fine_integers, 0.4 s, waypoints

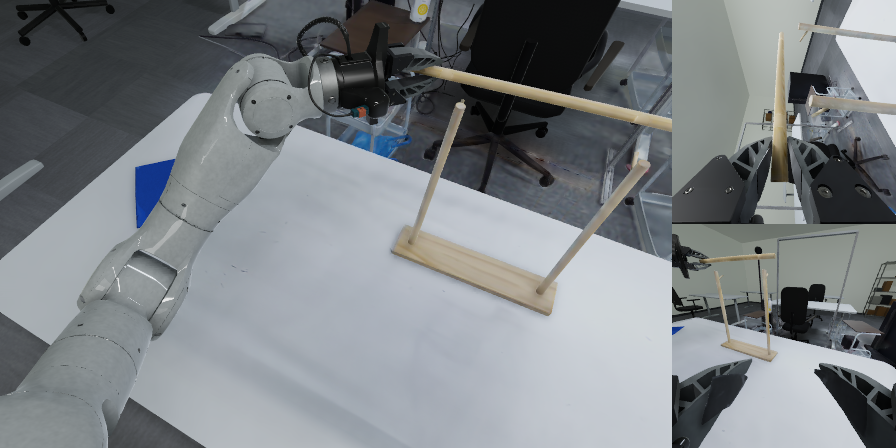R 357 -403 253, 89 38 -26, 39 -92 -2, 79. L 656 113 419, 71 -70 -6, -9 -1 -100, 15. Camera 96 -14 787, 53 27 -81, 46 -89 0
35669,-40295,25303,-22628,-4462,-17353,7880,65625,11266,41872,-8373,18070,-17530,1531

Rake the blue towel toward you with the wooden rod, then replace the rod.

35669,-40295,25303,-22628,-4462,-17353,7880,67048,7840,39893,-7809,18718,-18105,0
